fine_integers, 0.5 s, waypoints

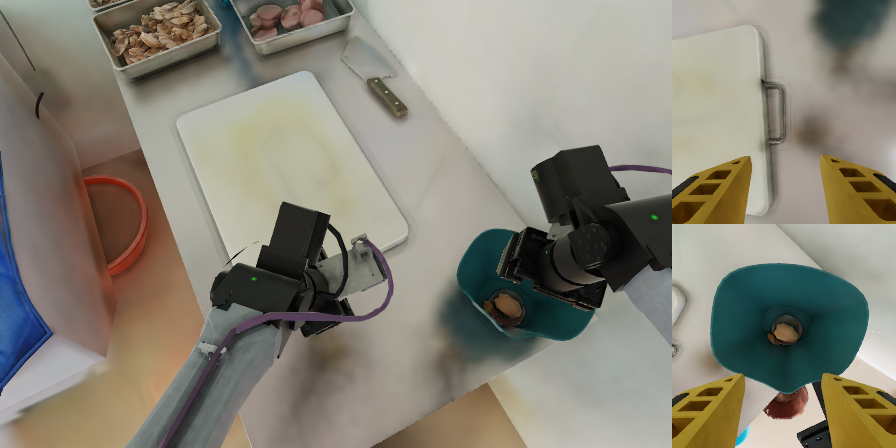R 286 -226 179, 22 -14 -96, -50 -86 1, 56. L 320 50 120, 32 -36 -88, -92 -32 -20, 50. Camera 90 68 750, 47 -5 -88, -11 -99 0
28586,-22628,17915,29339,-7886,3878,5647,31974,5030,12026,23629,-17607,7399,4973

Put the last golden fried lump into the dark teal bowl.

28603,-22626,17939,29345,-7890,3906,5700,31974,5030,11853,23640,-17605,7324,5028
